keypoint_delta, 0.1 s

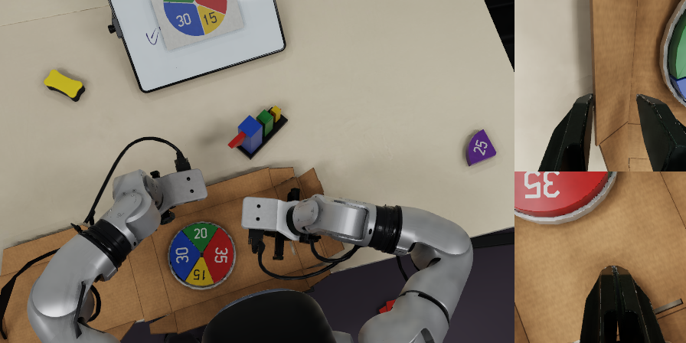R 10 915 189, -54 84 4, 6 0 100, 0. L -156 890 222, 11 99 11, 29 8 -95, 31. Camera 929, 0 95 31, 100 0 0

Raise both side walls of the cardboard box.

R503505498502501500503502500 L504496493502497502510503474
